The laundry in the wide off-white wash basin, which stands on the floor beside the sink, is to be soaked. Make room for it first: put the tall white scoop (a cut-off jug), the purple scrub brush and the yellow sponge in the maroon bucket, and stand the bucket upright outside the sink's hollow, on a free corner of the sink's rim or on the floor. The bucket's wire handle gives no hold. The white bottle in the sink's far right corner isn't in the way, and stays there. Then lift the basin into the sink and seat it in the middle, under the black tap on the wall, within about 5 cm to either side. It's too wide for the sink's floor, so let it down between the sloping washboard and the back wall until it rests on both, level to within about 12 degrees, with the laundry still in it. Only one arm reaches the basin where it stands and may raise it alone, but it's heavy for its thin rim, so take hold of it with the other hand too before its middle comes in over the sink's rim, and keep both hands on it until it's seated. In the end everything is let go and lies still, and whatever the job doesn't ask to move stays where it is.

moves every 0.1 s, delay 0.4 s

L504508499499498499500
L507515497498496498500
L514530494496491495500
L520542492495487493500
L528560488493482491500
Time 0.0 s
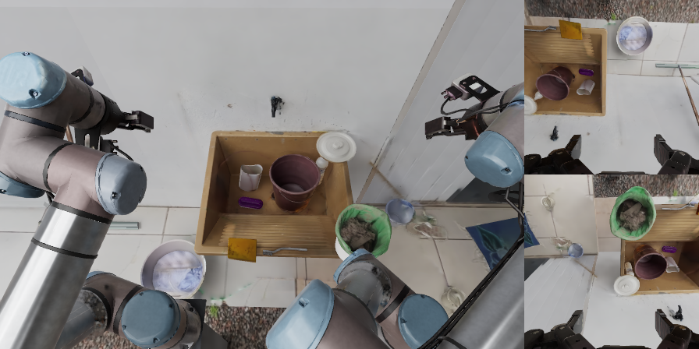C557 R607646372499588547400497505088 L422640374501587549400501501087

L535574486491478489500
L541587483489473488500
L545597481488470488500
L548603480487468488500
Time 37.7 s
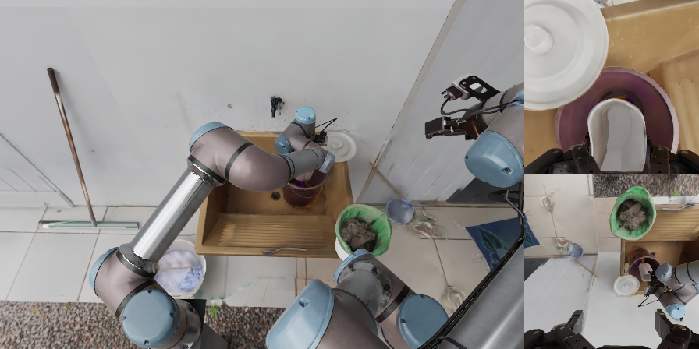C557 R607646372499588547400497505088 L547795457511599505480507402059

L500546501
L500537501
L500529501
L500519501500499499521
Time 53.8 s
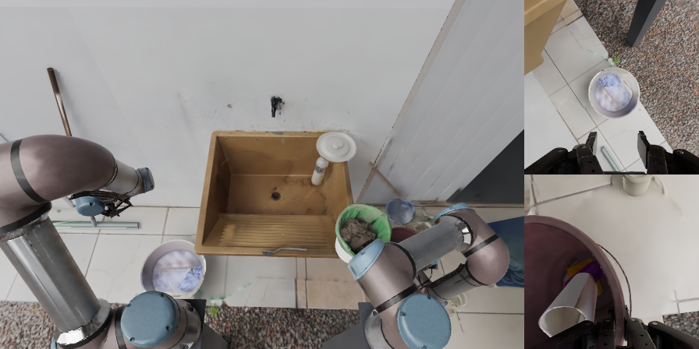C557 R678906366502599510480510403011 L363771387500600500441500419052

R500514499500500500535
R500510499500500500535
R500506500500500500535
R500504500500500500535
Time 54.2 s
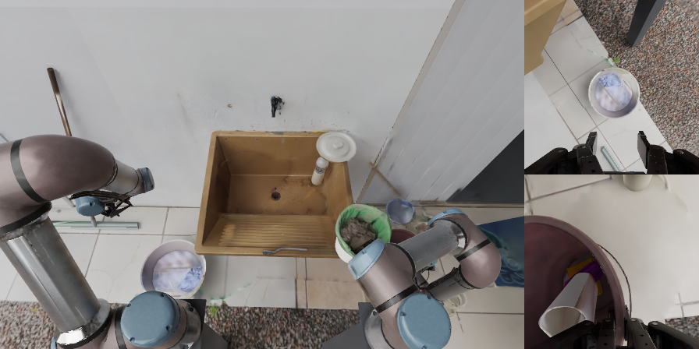C557 R678912366502599510480510403011 L363771387500600500441500419052

R499503499500500500530
R499502499500500500515
R499502499
hold
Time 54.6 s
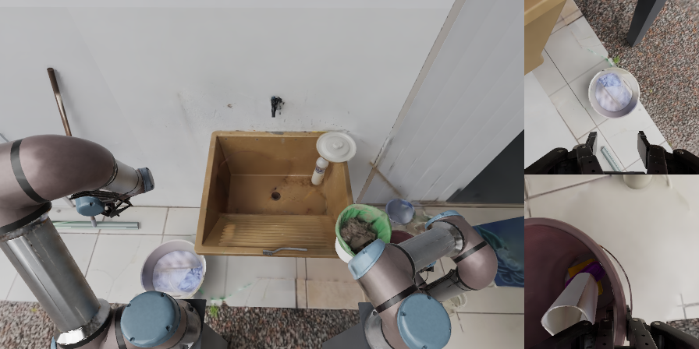C557 R678914366502599510480510403030 L363771387500600500441500419052

hold
hold
hold
hold
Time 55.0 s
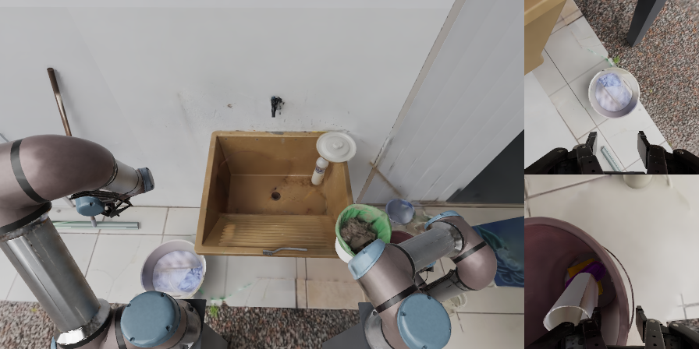C557 R677915366502599510480510403045 L363771387500600500441500419052

R500491499 L500508497
R500483498 L500516494500498500500
R499467497 L499531489501496500500
R501453497 L499544485501494500500
R500434499500503500500 L499561479502491500500
R499419502500506501500 L499575474502489500500
R497404506500510501500 L499589469502487500500
R496393509500513502500 L499599465503486500500
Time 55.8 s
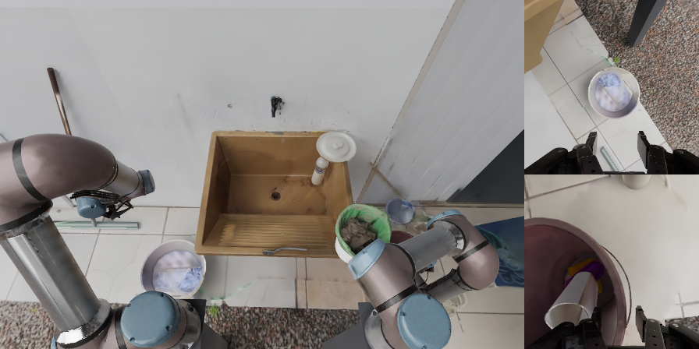C557 R677910365502599510480510403045 L363775386500600500443500418052

R494386511500515502500 L499606463503485500500
R493382512499516502500 L499610461503484500500
R493380512499517502500 L499612460503484500500
R493380513499517501500 L499613460503484500500
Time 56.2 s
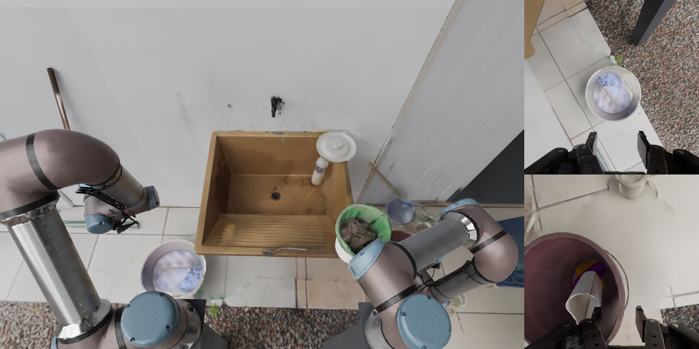C557 R677891366502600510475510404045 L363794380500600502451502413052

R492380512499517501500 L499614460503484499500
R492379512499517501500 L500614459504484499500
R491379512499517502500 L500614459504484499500
R491379512499517502500 L500614459504484499500
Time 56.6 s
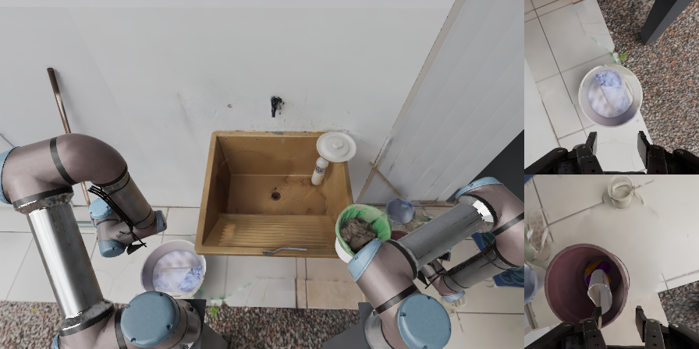C557 R676863369501600509461509408045 L362820371499600505463504407052

R491379512499517502500 L501612460504484499500
R491380512499517502500 L503611461504484499500
R491380512500517501500 L505609463504485499500
R491380512500517501500 L507607465504485499500
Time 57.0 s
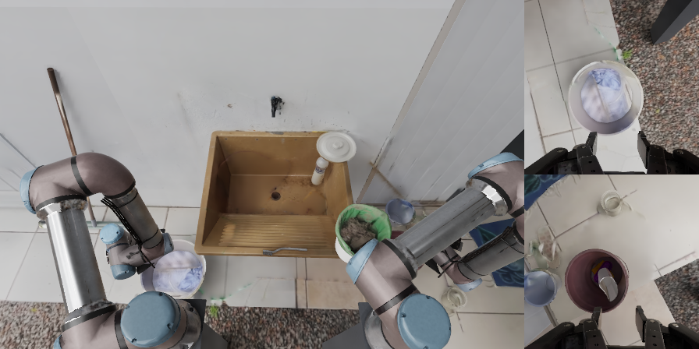C557 R674834372502600508449508415045 L362848362499600508475507403052

R488380513499518501500 L510605467505486499500
R486380514499518501500 L512603469505486499500
R480381515499520502500 L514600471506487499500
R475383517499521502500 L516598473506488499500
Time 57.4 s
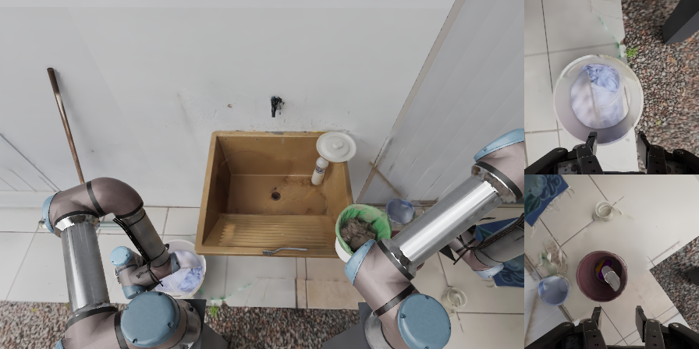C557 R672802375501600507435506424045 L363878352498599511490511401052

R466386519499522502500 L518594475506489499500
R459388522499524502500 L519591476506489498500
R450393524499525502500 L519584479506490498500
R443397527499527501500 L519578481506491498500
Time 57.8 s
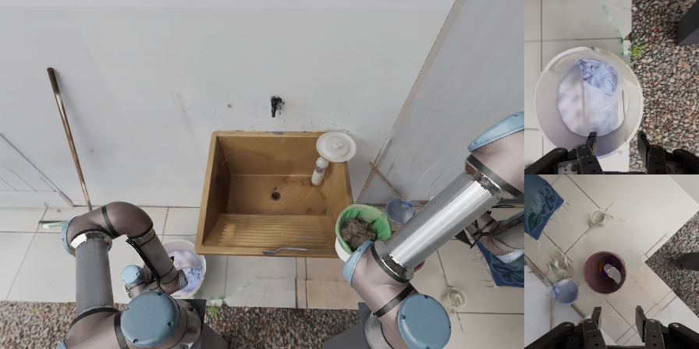C557 R670777378501600506425505434045 L366899346498599515499515401052

R433404530499528501500 L518566484505492499500
R425411532498529501500 L516557486504493499500
R417420534498530501500 L513544489503495499500
R411427536498531501500 L511534492503496499500
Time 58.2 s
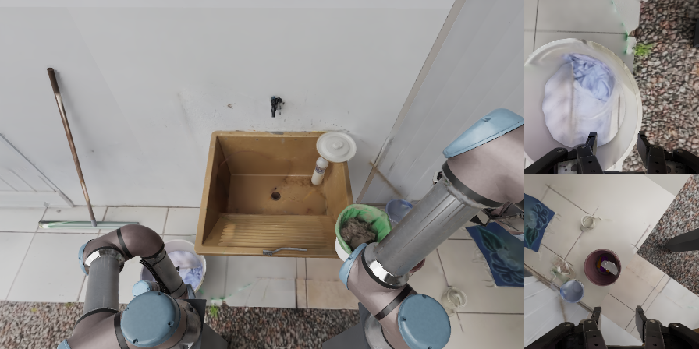C557 R658748384501600505412503453045 L370923341497598520509521403052

R404436537499531501500 L508523494
R400443538499532501500 L505514496
R396452538499531501500 L503508497
R394458538499531501500 L502504498
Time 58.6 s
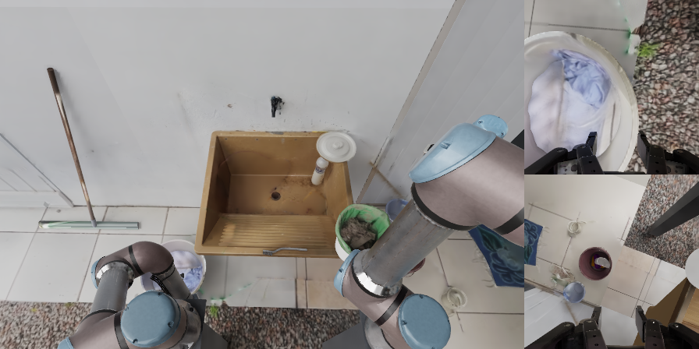C557 R641730391501600503404502473045 L373934338497597523514523404052

R398465536499529501500 L502502499
R402469534498528501500 L501501499
R412474530499525501504
R420478527498522501500
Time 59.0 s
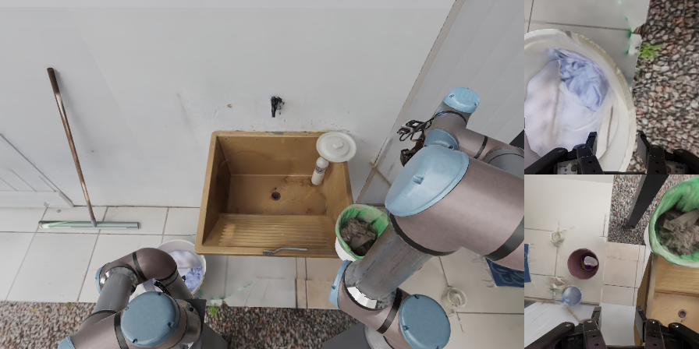C557 R617717400500600502400500499045 L374937338497597524515525404052

R432482523499518500505
R442485519499515500505
R455488515499512500500
R465491511499509500500
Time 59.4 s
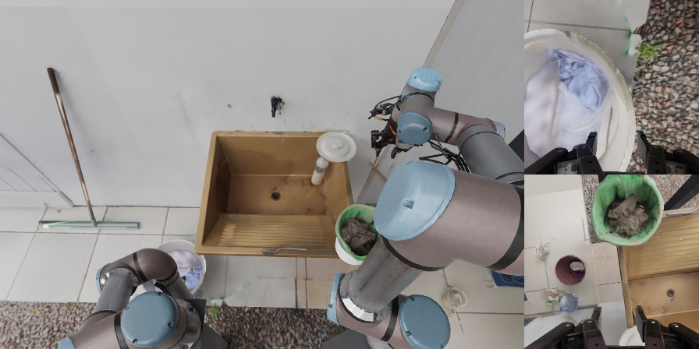C557 R593710409500600501403500523046 L375937337497597524515525404052

R477494507499506500500
R486496504500504500500
R492498502
R496499501
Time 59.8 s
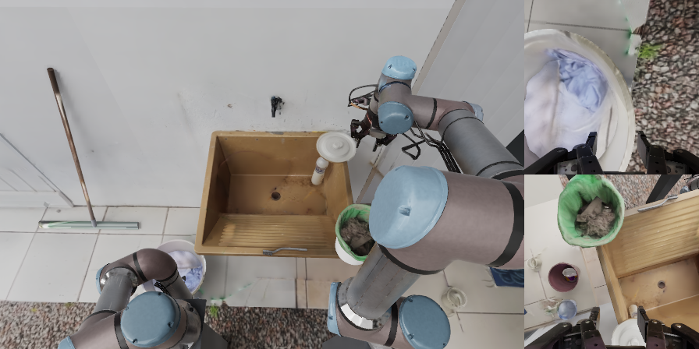C557 R581707412500600500406500534050 L375937337497597524515524404052

R497500500
hold
hold
hold
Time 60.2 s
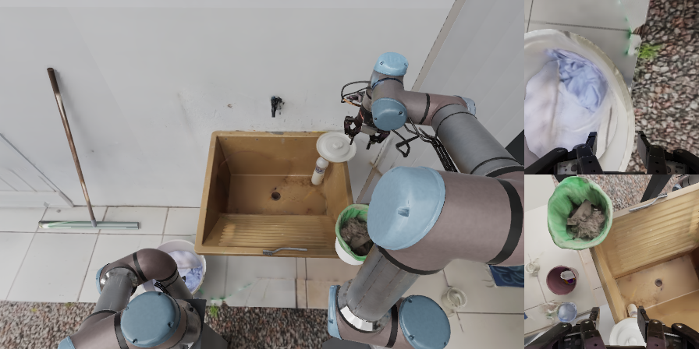C557 R578706413500600500407500536050 L375937337497597524515524404052

hold
hold
hold
L499508498
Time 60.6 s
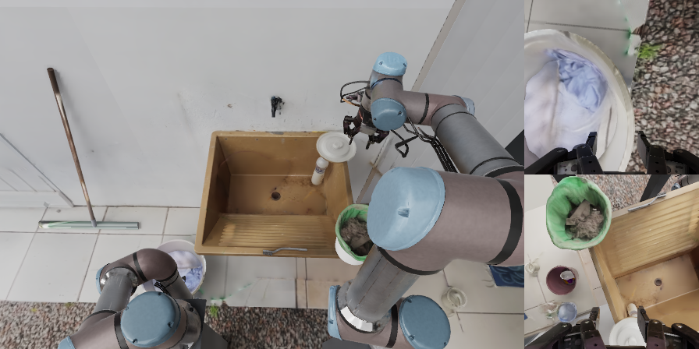C557 R578706413500600500407500537050 L375937337497597524515524404052

L499515496
L498527494501500501500
L499537490
L499540495
L499540498
L499538503
L500536506
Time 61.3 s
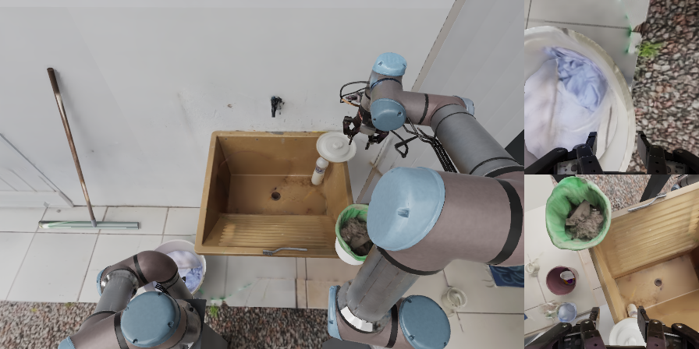C557 R578706413500600500407500537050 L374941337496597525515525404052

L500535507
L500534508
L500529507
L500524506
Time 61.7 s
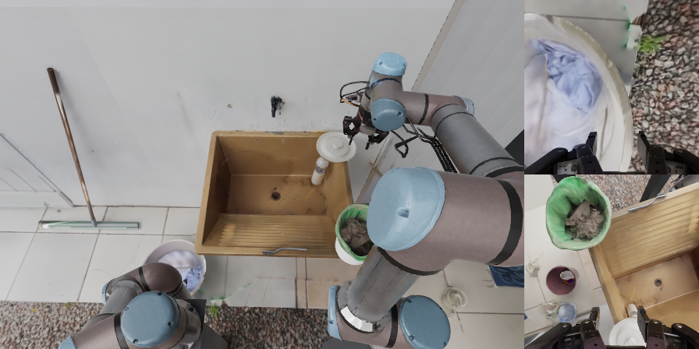C557 R578706413500600500407500536050 L373950337496597525515526404052

L500517503500500499460
L501512501500500499460
L501507500500500499460
L501504499
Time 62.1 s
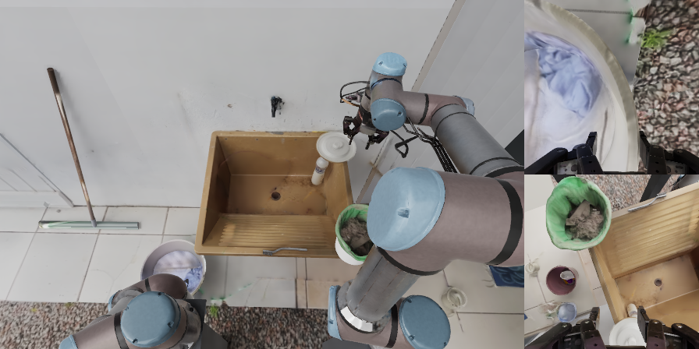C557 R578706413500600500407500536050 L373958340496597525515526405052

L501503498500500500460
L501502498500500500470
L501501499500500500484
L501501499500500500487
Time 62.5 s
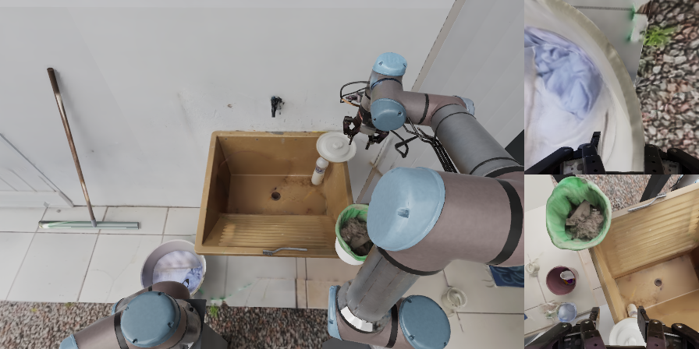C557 R578706413500600500407500537050 L373961341496597526515526405029

L501500499500500500489
L501500499500500500490
L501500499500500500490
L501494500502500500490
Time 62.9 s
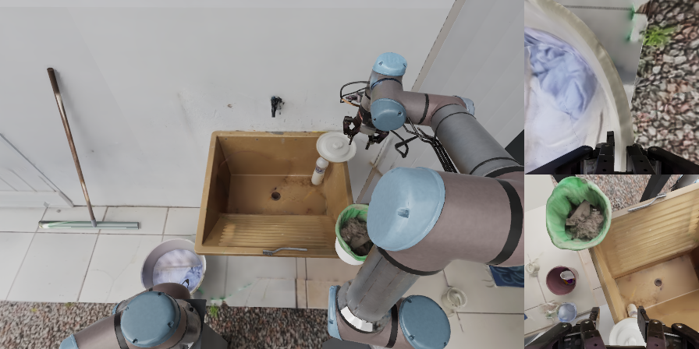C557 R578706413500600500407500537050 L373961341496597526515526405010

L501488501504500501490
L500481502506500501490
L498475506508500501490
L496468507508502501491
L493463508508503501493
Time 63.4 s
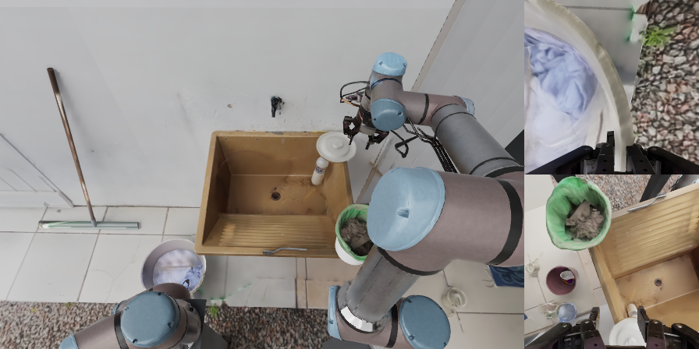C557 R578706413500600500407500537050 L374961340496596526515526405010

L487455511506506501494
L481447515505509501494
L475440518503512501493
L472436519502514500493
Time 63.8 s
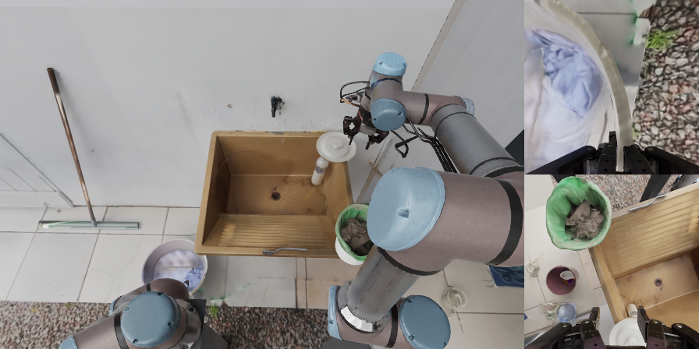C557 R578706413500600500407500537050 L374955340496595531514532406005

L469431520501517500493
L467427521501519500493
L463421524501523501493
L461416526500526501493
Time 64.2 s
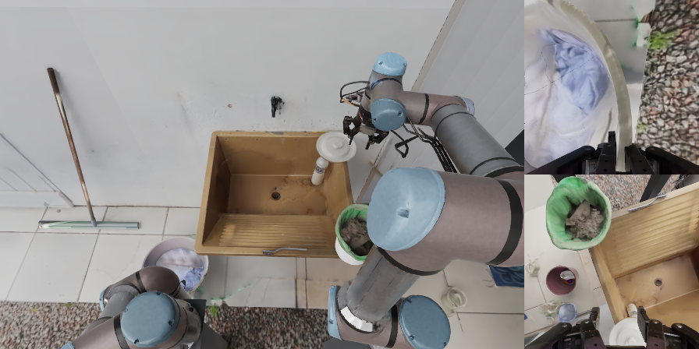C557 R578706413500600500407500537050 L369941343499594534505534406007

L459413528500528501493
L457410529500530500493
L456408530500531500493
L456407530501532500493
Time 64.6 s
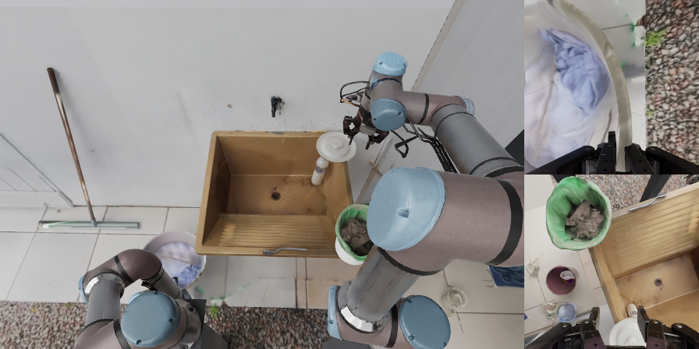C557 R578706413500600500407500537050 L362926347504594534491534406007

L458406532501533500493
L460406533501533500493
L462405535501533500493
L464404536501532500492
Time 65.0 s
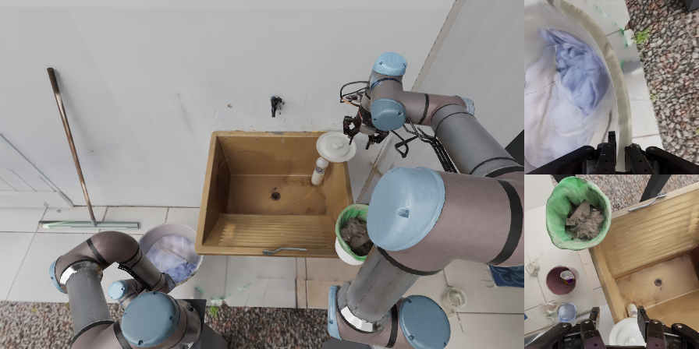C557 R578706413500600500407500537050 L352905353512594531467533411007

L467403538501532500493
L470402540501532500492
L473401542501532500492
L476401544501532500492
